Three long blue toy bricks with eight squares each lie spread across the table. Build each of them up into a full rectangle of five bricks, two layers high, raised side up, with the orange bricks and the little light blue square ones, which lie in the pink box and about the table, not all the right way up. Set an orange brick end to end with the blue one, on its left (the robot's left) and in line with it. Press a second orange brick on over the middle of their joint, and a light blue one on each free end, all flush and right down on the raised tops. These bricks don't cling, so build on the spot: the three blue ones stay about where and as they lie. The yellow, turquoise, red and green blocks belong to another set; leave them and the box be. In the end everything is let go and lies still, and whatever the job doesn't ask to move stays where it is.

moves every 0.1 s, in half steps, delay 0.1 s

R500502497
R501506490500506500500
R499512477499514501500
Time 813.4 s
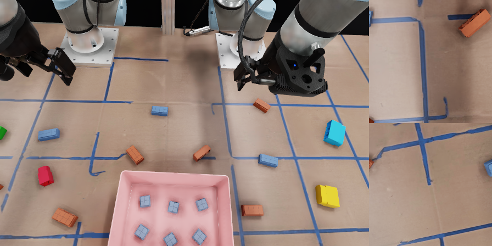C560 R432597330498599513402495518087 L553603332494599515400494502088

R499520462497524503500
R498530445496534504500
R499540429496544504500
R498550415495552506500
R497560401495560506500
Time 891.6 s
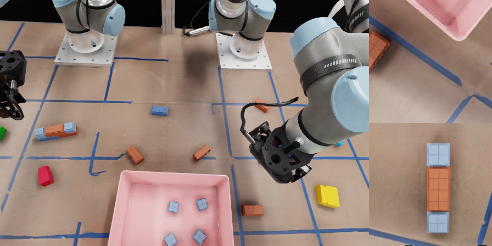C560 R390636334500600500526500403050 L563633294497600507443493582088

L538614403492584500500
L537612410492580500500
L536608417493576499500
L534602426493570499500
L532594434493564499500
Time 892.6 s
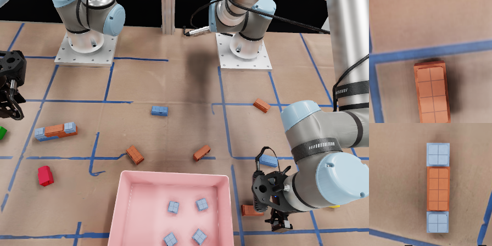C560 R390636334500600500526500403050 L572661272499600501511499599088

L506516490499510499500
L505508494
L503504497
L503504497
L503504500
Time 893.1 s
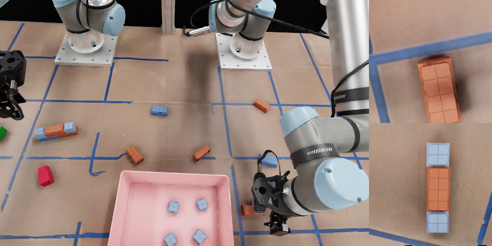C560 R390636334500600500526500403050 L572664270500600500517500599088

hold
hold
hold
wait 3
L489504501500486500462
L479508500500474500462
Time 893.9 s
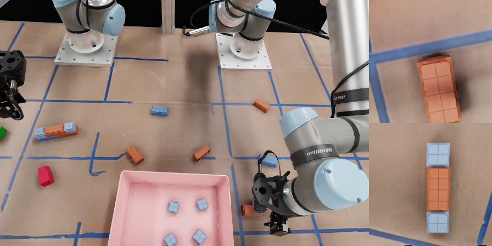C560 R390636334500600500526500403050 L573664270500600500517500599088

L479508500500474500462
L476518500500474500490
L480522501500478500474
L483524501500482500489
L487528499500488500500
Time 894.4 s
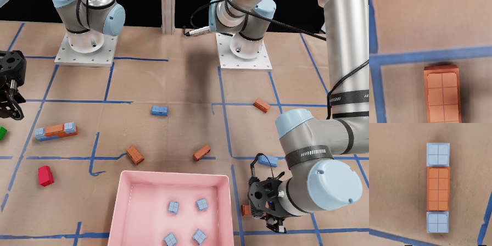C560 R390636334500600500526500403050 L571666270500600500505500600050

L490528499500492500500
L493528499
L494524500
L494522500
L494520500
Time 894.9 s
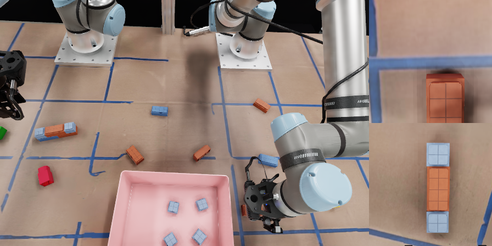C560 R390636334500600500526500403050 L570670270500600500500500600050

L496520499
L497518500
L497518500
L497516500500498500500
L497514500
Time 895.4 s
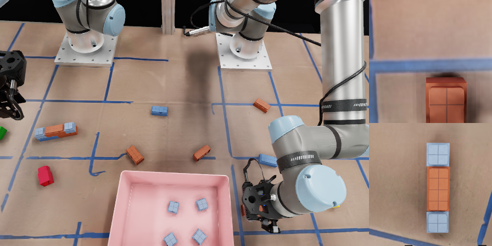C560 R390636334500600500526500403050 L569673270500600500500500600050

L497512500
L497510500
L497510500
L497510500
L497510500
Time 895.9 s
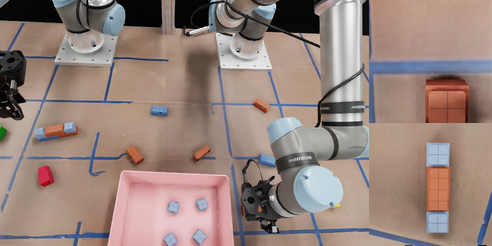C560 R390636334500600500526500403050 L569675270500600500499500600050

L497508500
L497508500
L497508500
L497508500
L499508499
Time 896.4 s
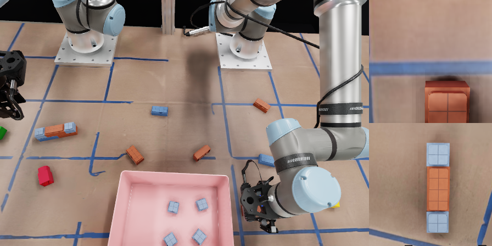C560 R390636334500600500526500403050 L569676271500600500499500600050

L499510499
L497510497
L497508500
L497504500
hold
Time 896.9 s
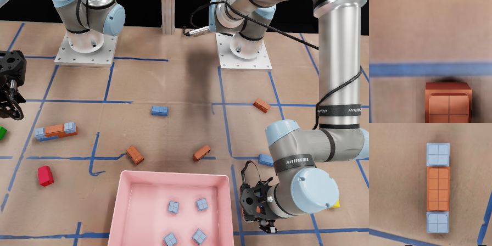C560 R390636334500600500526500403050 L569677270500600500499500600050

hold
hold
L497500500500502500460
L499500499500500500460
L499500499500500500460
hold
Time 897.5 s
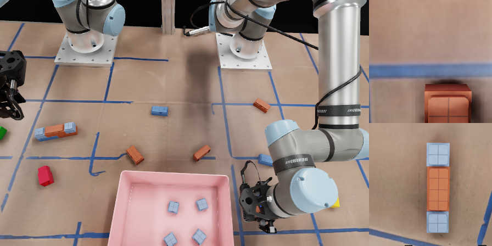C560 R390636334500600500526500403050 L569677271500600500499500600044

L499488499500500500462
L500474500500500500469
L500464500500500500469
L501454499500500500469
L500458497
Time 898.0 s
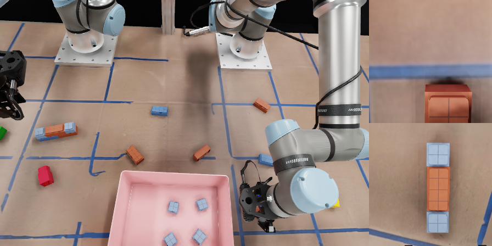C560 R390636334500600500526500403050 L569676271500600501499499600032

L501468499
L501478499
L501486499
L501490499
L501492499
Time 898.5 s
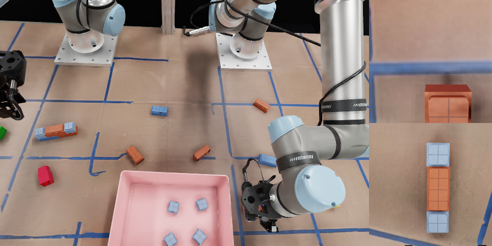C560 R390636334500600500526500403050 L569673271500600501499499600032

L501492499
L501494499
L501496499
hold
hold
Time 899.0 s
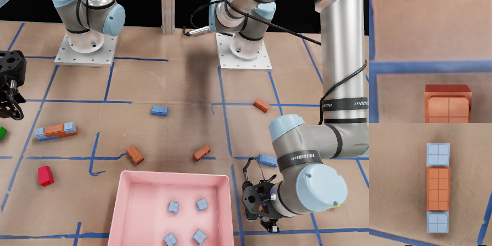C560 R390636334500600500526500403050 L569671271500600500499500600032

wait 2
L515500508500502500490
L548492530500508500490
L596484567500514500490
L642476608500524500490
L674470647500530500490
L686470679500534500490
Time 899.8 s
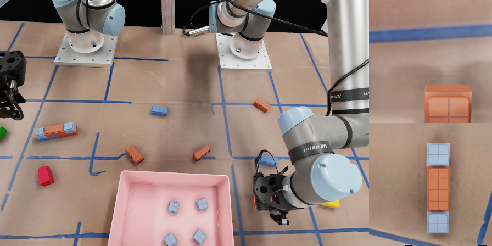C560 R390636334500600500526500403050 L579669277500600500505500600032

L643478646500526500490
L629484653500526500490
L604490641500524500490
L583494620500520500490
L556496587500514500490
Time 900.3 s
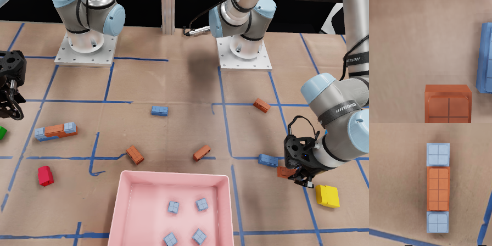C560 R390636334500600500526500403050 L601666300500600500519500598032

L531498555500508500490
L516500530
L508500515
L503502508
L502502504
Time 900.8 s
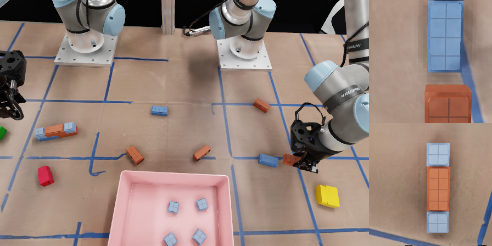C560 R390636334500600500526500403050 L607665308500600500524500597032

hold
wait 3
L499510499
L497518497
L497522497
L497530500
